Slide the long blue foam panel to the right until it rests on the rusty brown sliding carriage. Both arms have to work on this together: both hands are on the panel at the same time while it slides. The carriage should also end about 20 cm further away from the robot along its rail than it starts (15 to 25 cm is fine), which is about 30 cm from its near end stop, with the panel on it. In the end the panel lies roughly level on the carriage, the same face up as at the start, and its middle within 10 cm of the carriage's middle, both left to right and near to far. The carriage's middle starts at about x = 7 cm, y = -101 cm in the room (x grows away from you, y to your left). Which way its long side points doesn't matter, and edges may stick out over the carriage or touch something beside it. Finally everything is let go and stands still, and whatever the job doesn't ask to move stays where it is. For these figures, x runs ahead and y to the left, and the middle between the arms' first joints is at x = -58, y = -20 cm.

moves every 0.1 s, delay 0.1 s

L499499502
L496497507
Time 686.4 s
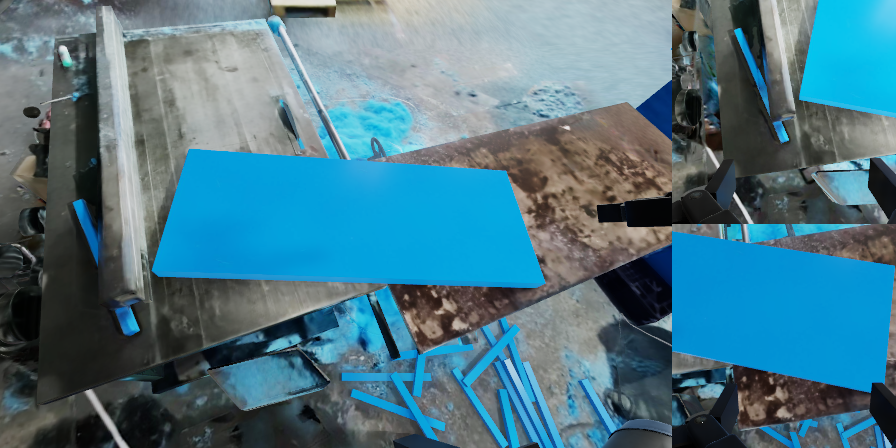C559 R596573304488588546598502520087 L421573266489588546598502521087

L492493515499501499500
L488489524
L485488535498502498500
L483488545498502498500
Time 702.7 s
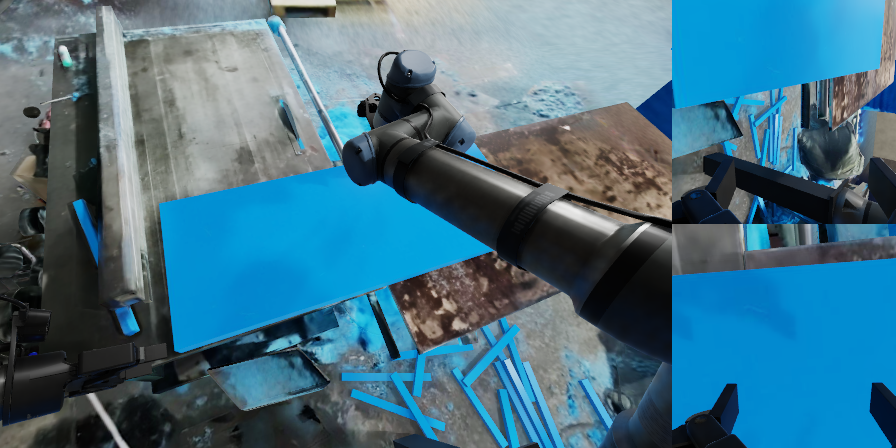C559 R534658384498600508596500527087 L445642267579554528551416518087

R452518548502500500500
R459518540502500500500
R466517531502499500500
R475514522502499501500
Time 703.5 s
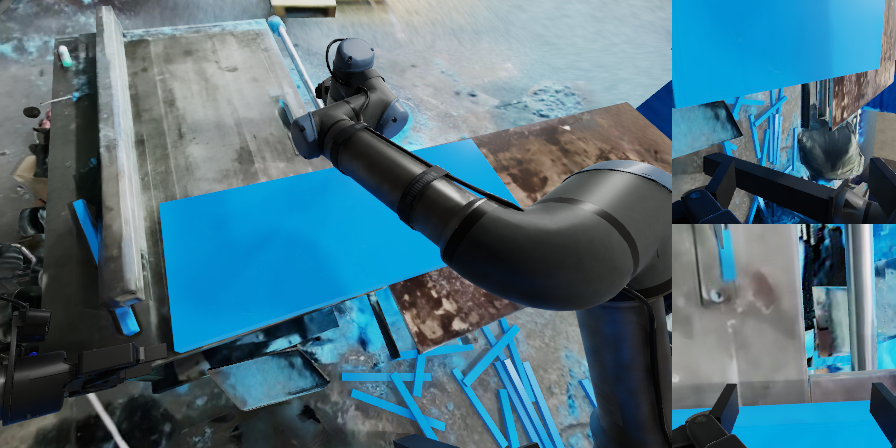C559 R515666403496599512596500528087 L445642267579554528551416518087

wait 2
R499507499 L500506500
R500513498500499500500 L500512501
R500517498500498500500 L500516501
R500517498 L500516501
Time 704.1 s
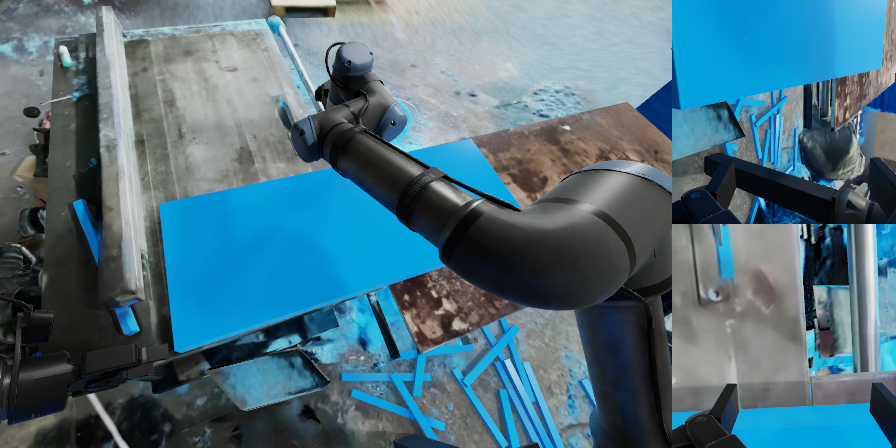C559 R515669403496599512596500529087 L445645268579554528551416517087

R500517498500498500500 L501516500
R501518498500497499500 L501516500
R501518498500497499500 L501516500
R500514498 L500513500
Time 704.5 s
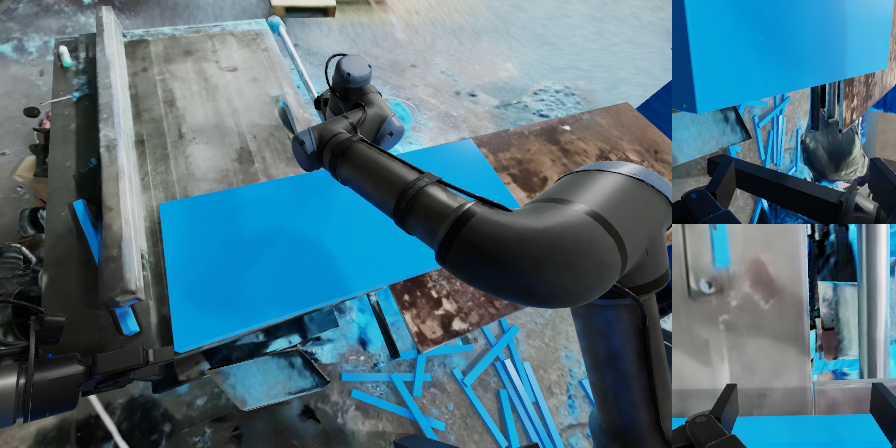C559 R515675402496599512595500532087 L445651268579554528551416517087

R501512495 L500512500
R502511492500499501500 L500512500
R504507490 L501515500
R503499491499500500500 L501515500
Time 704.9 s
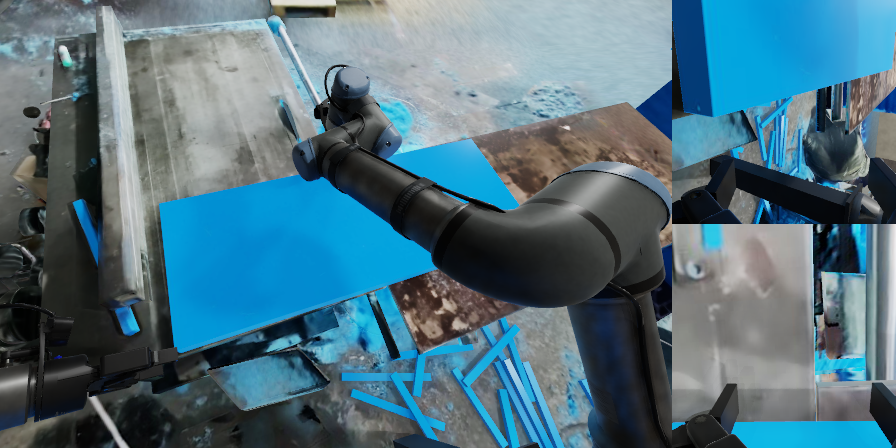C559 R516680400496599511594500533087 L445655268579554528551416517087

R505494491 L501515500
R505494489498500499500 L501515500
R506493487 L501515500
R507493486 L501515501
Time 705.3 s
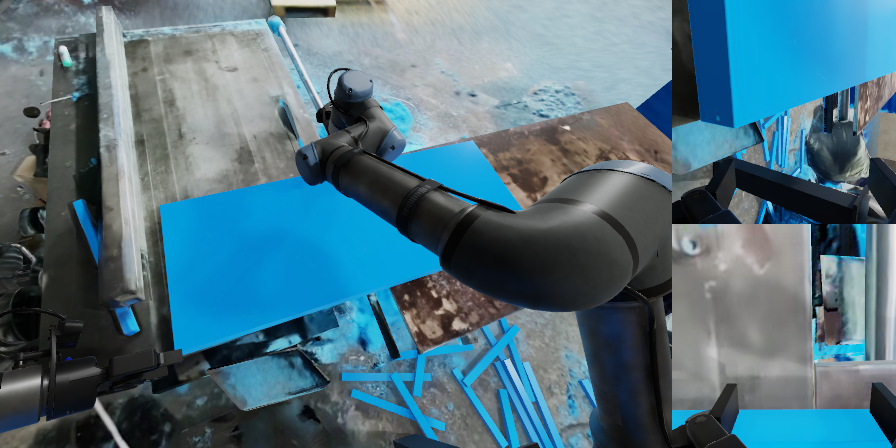C559 R518679396497600509595500533087 L445661268579554528551416517087

R508493485 L500515501
R507493485 L501516500
R507493486 L501516500
R507493486 L501516500
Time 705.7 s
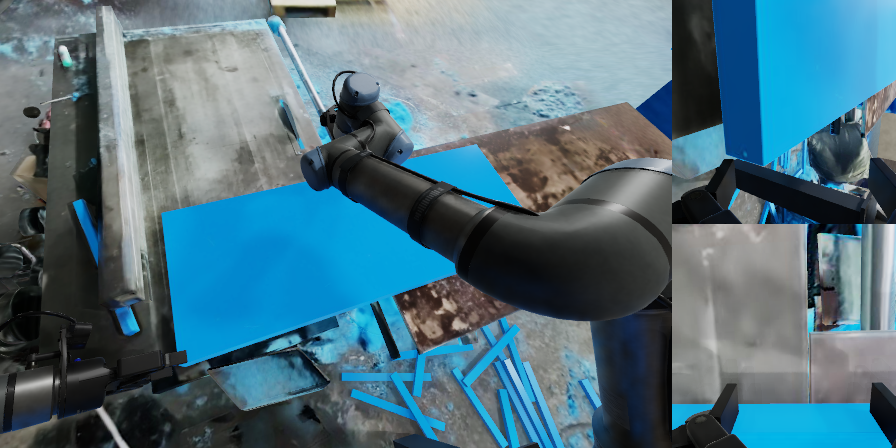C559 R520677391497600509594500533087 L445667268579554528551416517087

R507493486 L500516500
R506494488 L500513500
R502497494500501500500 L503512501
R500500500500502500500 L505511502
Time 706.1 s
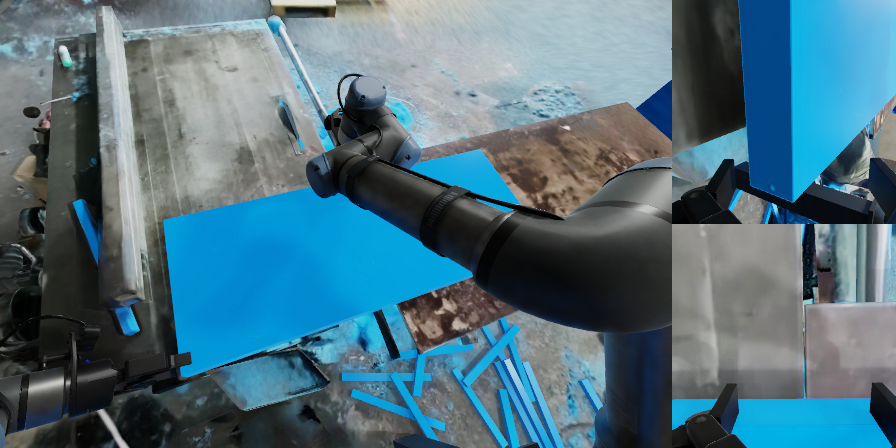C559 R523676387497600509594500533087 L445671268579554528551416517087

R498503504500504500500 L510508503
R498505506500504500500 L512505504
R499505503500503500500 L515501505
R500503500 L516501506
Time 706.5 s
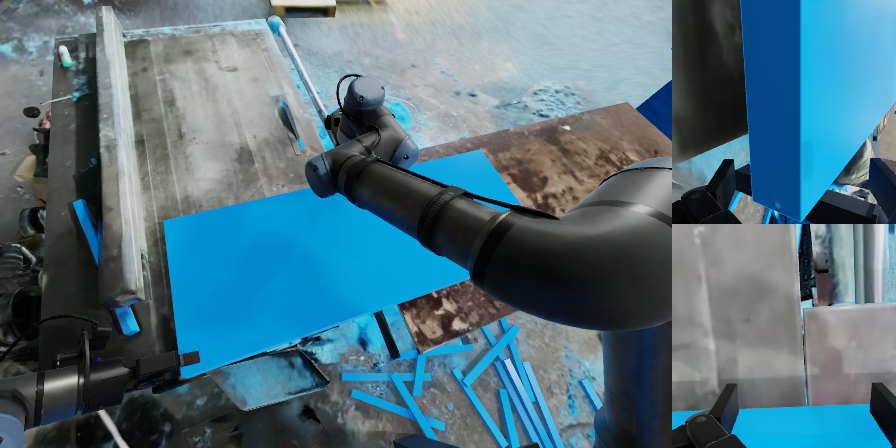C559 R522677388497600509596500529087 L449674269579554528551416518087

R501502498 L517500506
R501500499 L512500504
R506499501 L512499504
R512498504 L513498505
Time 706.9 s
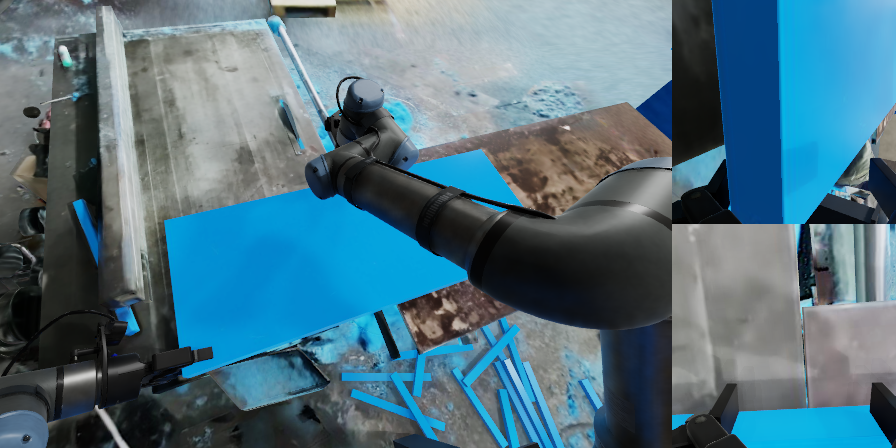C559 R522678388497600509596500528087 L454674271579554528551416518088

R516497506 L516497507
R516497506 L515497506
R516497505 L516498506
R516497506501501500500 L516498506
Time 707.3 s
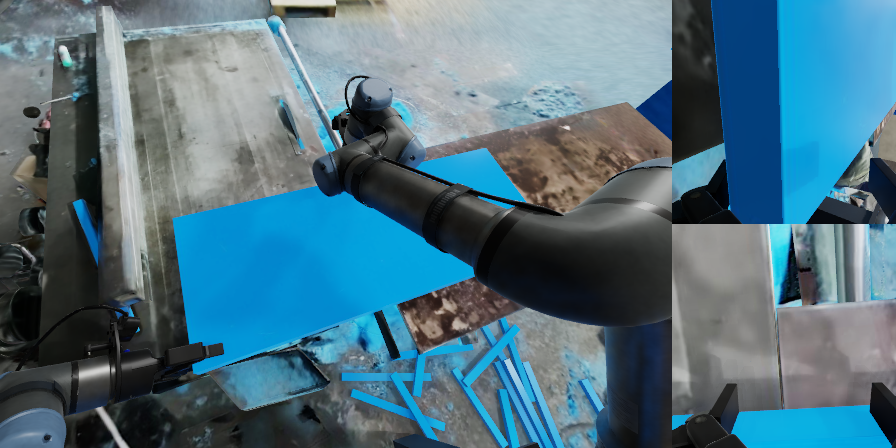C559 R528678390497600509596500528087 L460673273579554528551416518088

R516497506 L516498507
R515497506 L515498506
R516497506 L516498506
R516496506 L515498506
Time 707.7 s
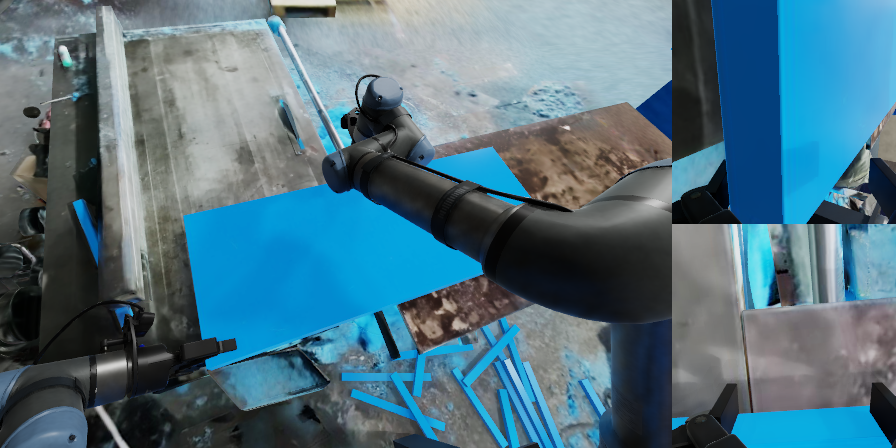C559 R533678392498599510596500527087 L465673275579554528551416518088

R516496506 L516498506
R516496506 L516498506
R516497505 L516498506
R516497506 L515497506
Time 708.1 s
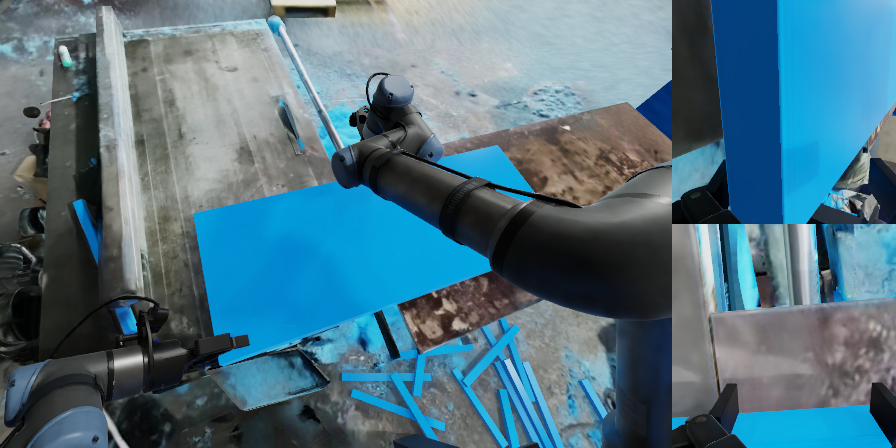C559 R539677394498599510596500527087 L471673277579554528551416518088

R516497506 L515497506
R516497506 L516498506
R516497506 L516498506
R516497506 L516498506
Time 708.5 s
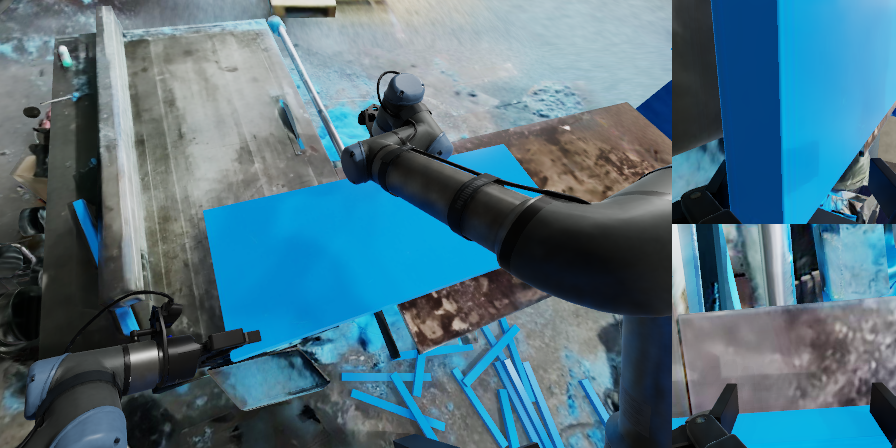C559 R545677396498599510596500527087 L476672279579554528551416518088

R516497506 L516498506
R516497506 L516498506
R516498506 L516498506
R516497506 L516498506
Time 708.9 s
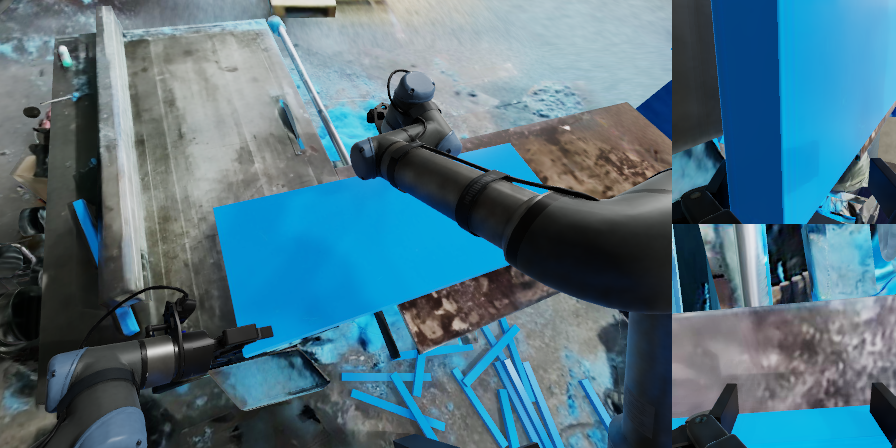C559 R550677398497599510596500527087 L482671281579554528551416518088

R516498506 L516499506
R515498506 L516499506
R515499506 L516498506
R516499506 L516498506
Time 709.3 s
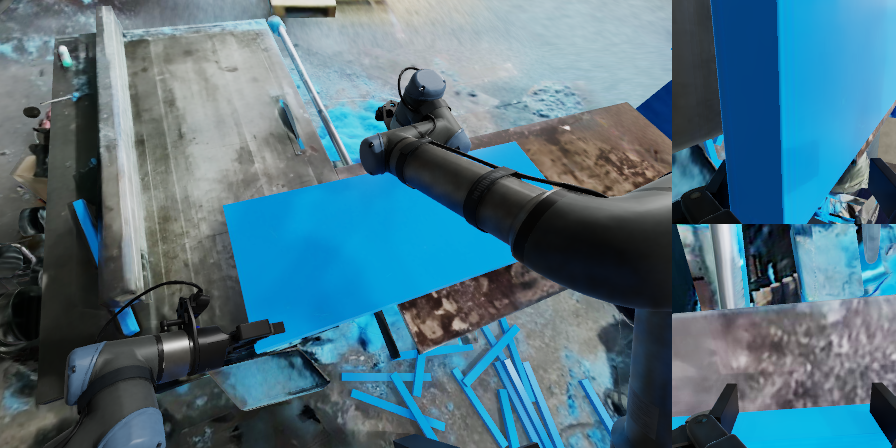C559 R556676400497599510596500527087 L488671283579554528551416518088

R517500505 L516498506
R516499506 L516498506
R516500506 L516498506
R516499506 L516498506
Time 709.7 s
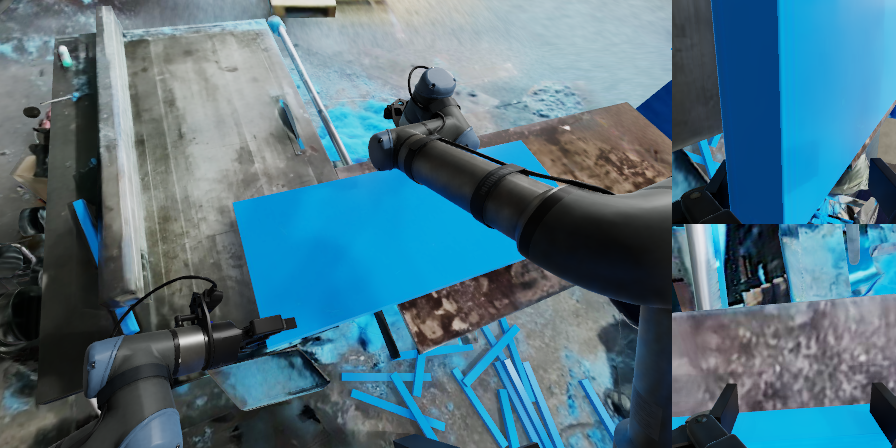C559 R561676402497599510596500527087 L493670285579554528551416518088

R516500505 L516499506
R516499505 L516498505
R516500506 L516498506
R516499506 L516498506
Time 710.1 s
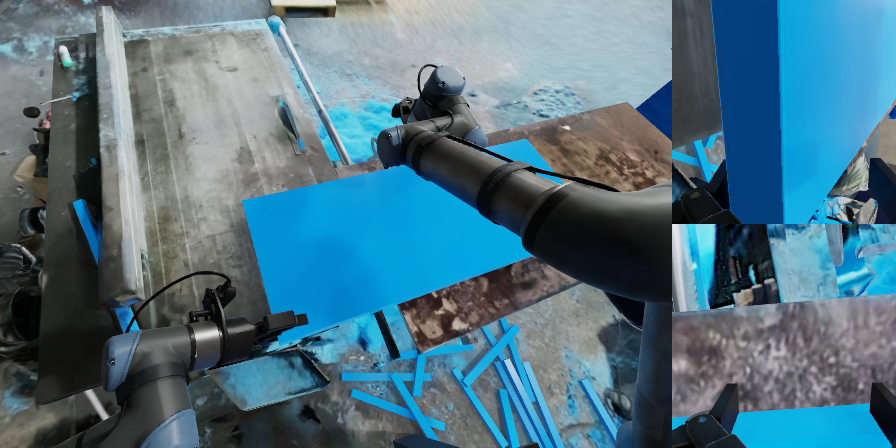C559 R567675403497599510596500527087 L499670286579554528551416518088

R516500506 L516498506
R516499505 L516498506
R516500506 L516498507
R516499506 L516498507
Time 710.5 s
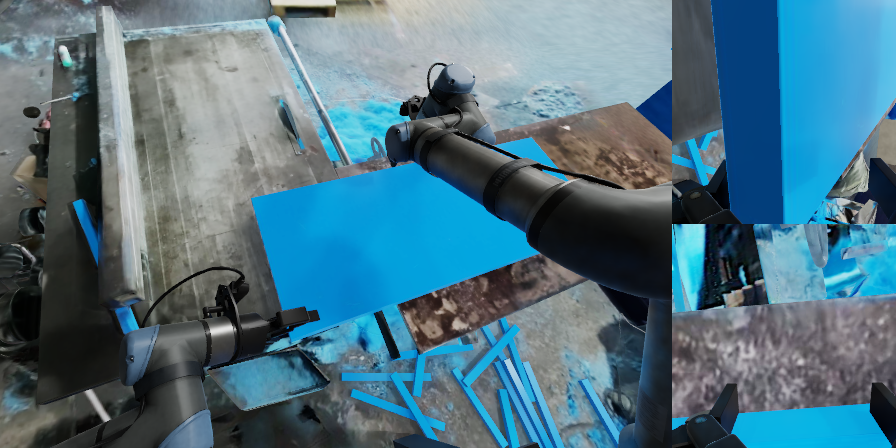C559 R573675405497599510596500527087 L504670288579554528551416518088

R516500506 L516498507
R516499505 L516498506
R516500505 L516498506
R516500505 L516498506
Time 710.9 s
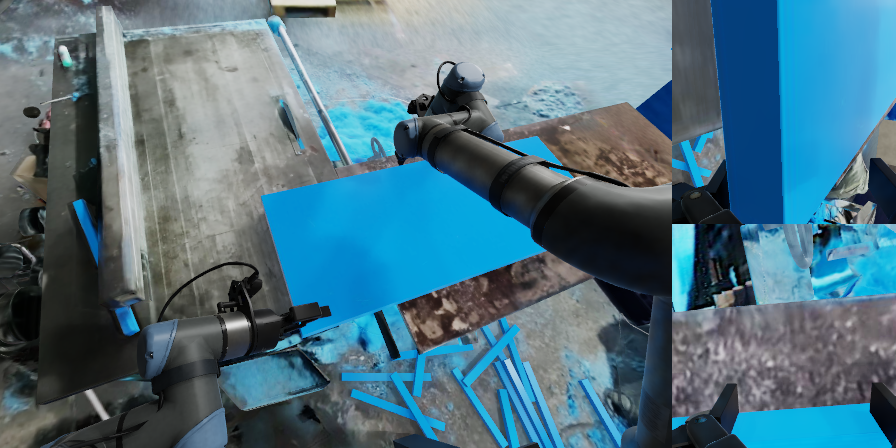C559 R578675407497599510596500527087 L510669290579554528551416518088

R517500506 L516498506
R517500506 L516498506
R516499506 L516498506
R516499505 L516498507
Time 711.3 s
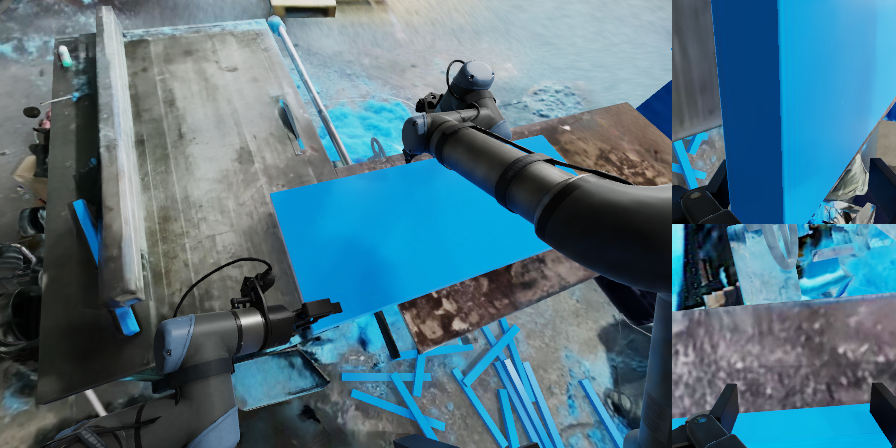C559 R584675409497599510596500527087 L516669292579554528551416518088

R516499506 L516498507
R516500506 L515498506
R516500506 L515498506
R516500505 L515498506
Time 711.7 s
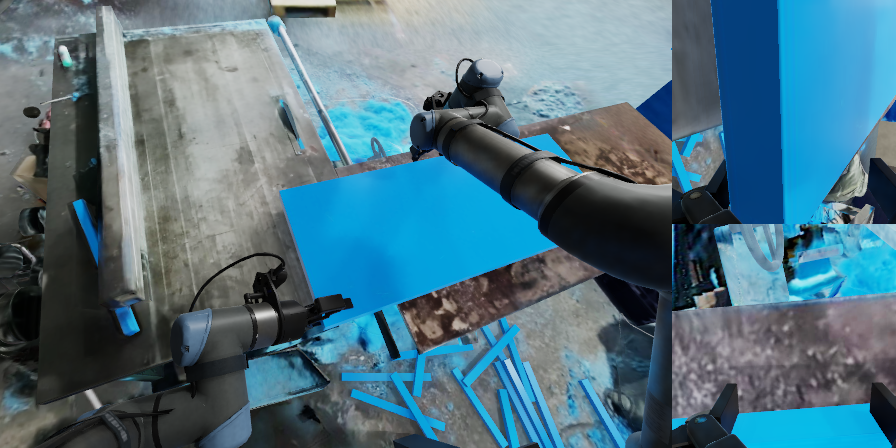C559 R590675411497599510596500527087 L521668294579554528551416518088

R516500505 L516498507
R516500505 L516498506
R516500505 L516498506
R516499506 L516498506
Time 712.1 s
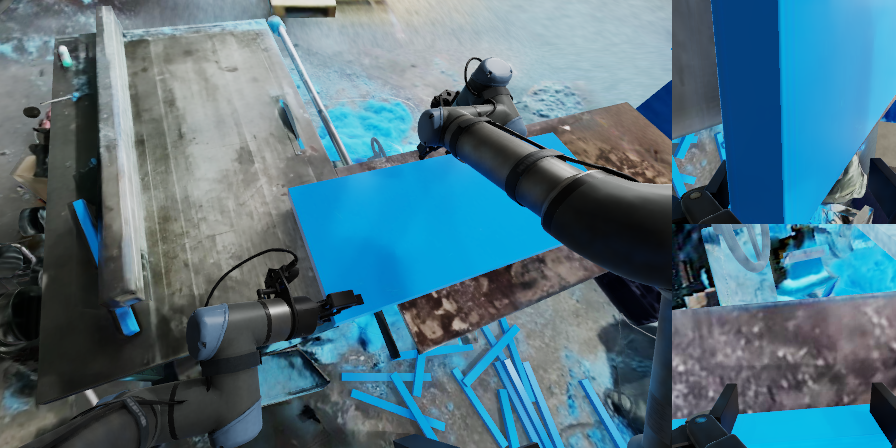C559 R595674413497599510596500527087 L527668296579554528551416518088

R516499506 L516499506
R516499506 L516499506
R516500505 L516499506
R516500506 L516498507
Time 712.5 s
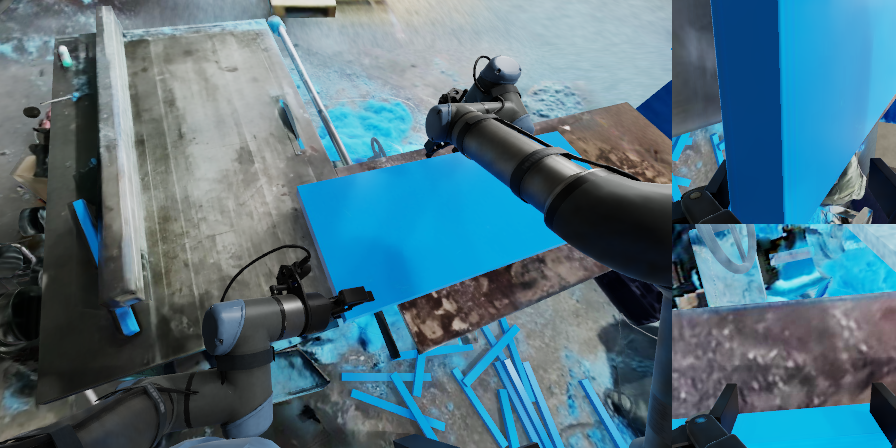C559 R601674415497599510596500527087 L532667298579554528551416518088

R516500506501500501500 L516498507
R516500506 L516498506
R516499505 L516498506
R516500505501500500500 L516498506
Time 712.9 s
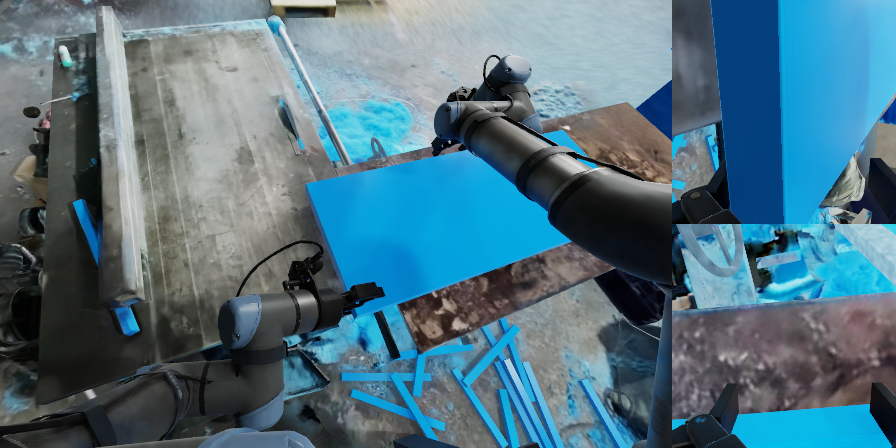C559 R606674417496599511596500527087 L538667300579554527551416518088

R517499506 L516498507
R516500506 L515498506
R516500506501500500500 L515499506
R515500506502500501500 L516499506
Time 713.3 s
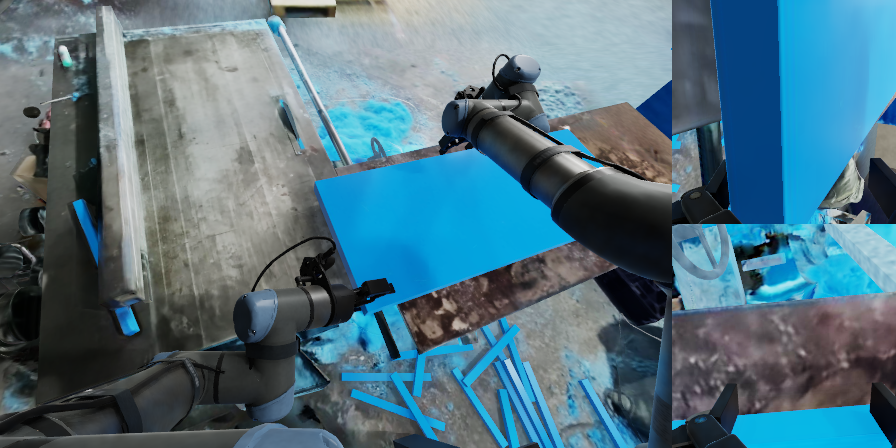C559 R612674419496599512596500527087 L543666302579554527551416518088

R516500506503500501500 L517499506
R516500507 L516499506
R516500506502500500500 L516499506
R517500506502500500500 L516499507
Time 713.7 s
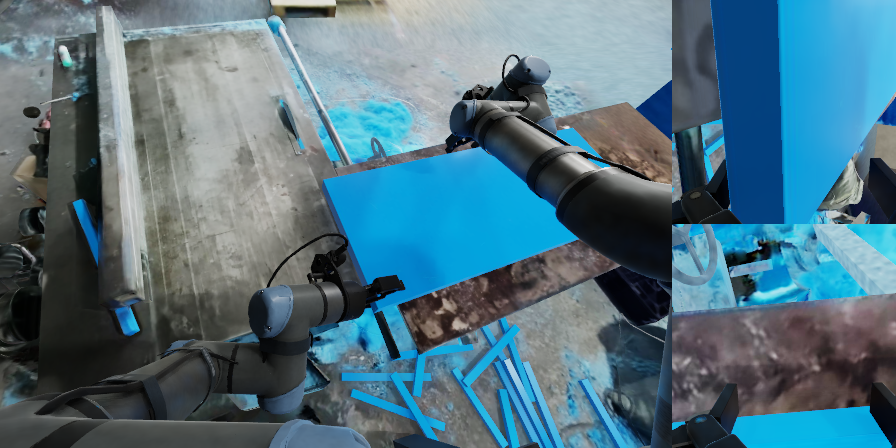C559 R617674422496599515596500527087 L549666304579554527551416518088

R516500506503500501500 L516499506
R516500506 L515500506
R516500506502500501500 L516500506
R516500506 L516499507
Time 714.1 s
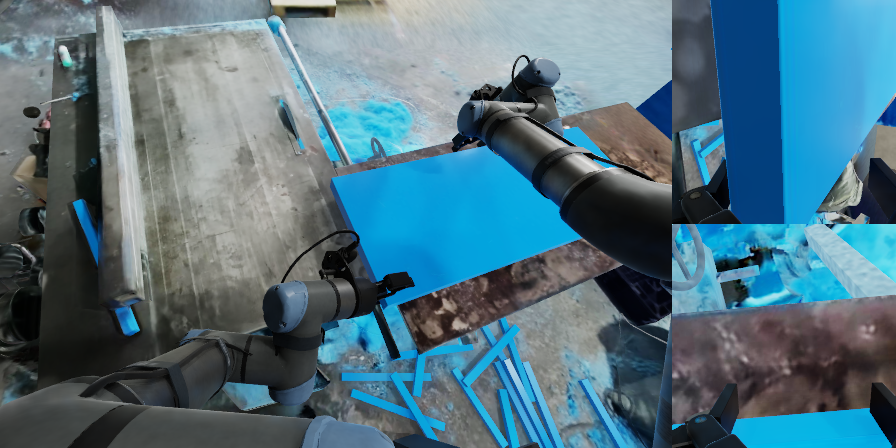C559 R623673424495598518596500527087 L554666306579554527551416518088

R516500506503500501500 L517499506
R516500507 L516499506
R516500506503500501500 L517500506
R516500506 L516499507
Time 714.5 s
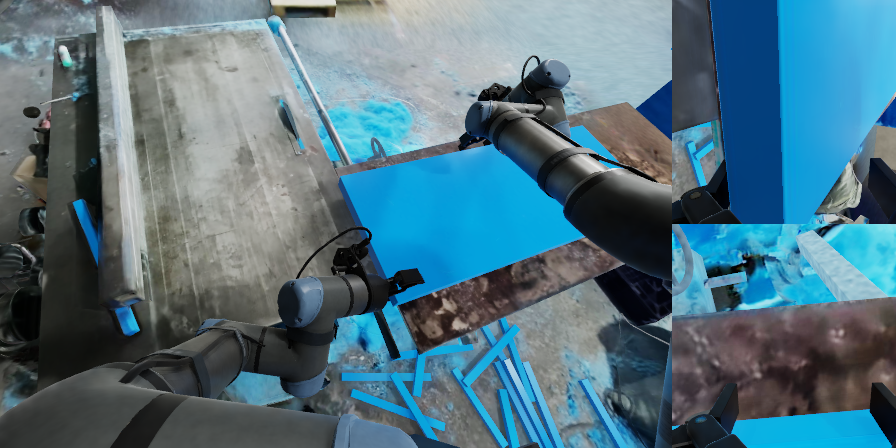C559 R628673426494598521596500527087 L560666308579554527551416518088

R516500506503500500500 L516499507
R516501506 L515499506
R516500506503500501500 L516500506
R516500506 L516499506
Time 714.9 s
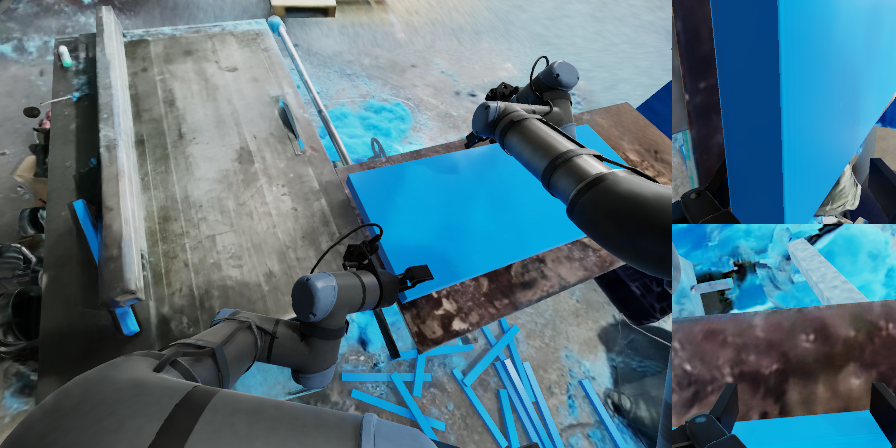C559 R634673428493597524596500527087 L566666310579554527551416518088

R516500506503500501500 L517499506
R516500506 L516499506
R516500506503500501500 L516500506
R516500506503500501500 L516499507
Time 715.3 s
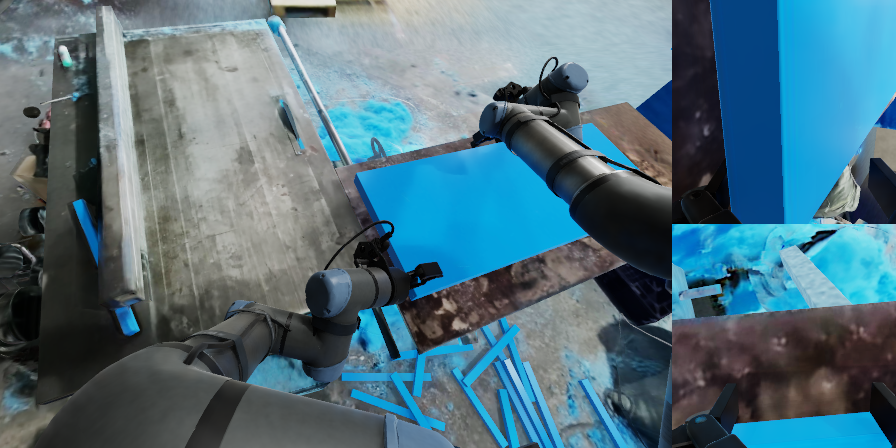C559 R639673430492596527596500527087 L571666312579554527551416518088

R516500506503500501500 L516499506
R516500506503500501500 L516499506
R516501506 L516500506
R516501506503500501500 L516500506
